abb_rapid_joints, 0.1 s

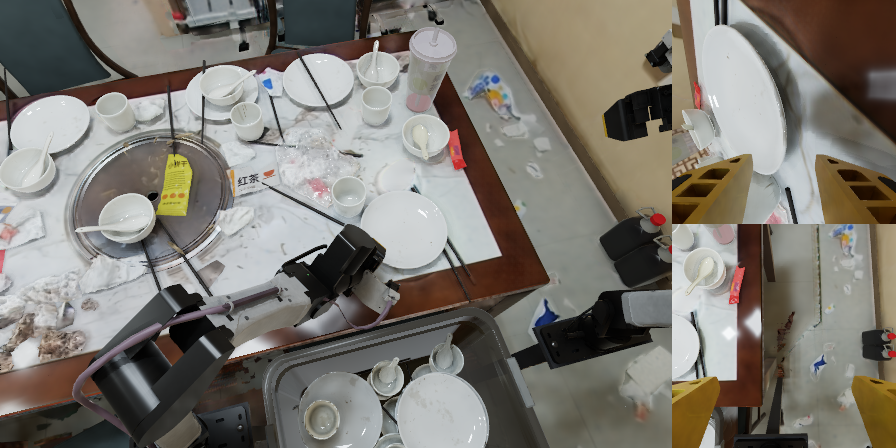R joints -12 75 98 -84 -5 -10, 270 -430 314, 48 -2 -88, -1 -100 1, 94. L joints -59 104 53 4 0 89, 235 2 51, 36 -59 -73, -38 62 -69, 42. Camera -37 137 811, 43 -11 -90, -24 -97 0
T_ROB_R: MoveAbsJ [-12.2,75.4,97.7,-83.8,-4.7,-10.5], vmax, fine, tool0;
T_ROB_R: g_MoveTo 94.0;
T_ROB_L: MoveAbsJ [-58.9,103.9,53.2,4.1,0.2,89.3], vmax, fine, tool0;
T_ROB_L: g_MoveTo 42.0;

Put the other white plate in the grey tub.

T_ROB_L: MoveAbsJ [-59.1,103.7,54.4,3.8,-0.1,89.3], vmax, fine, tool0;
T_ROB_L: g_MoveTo 43.3;
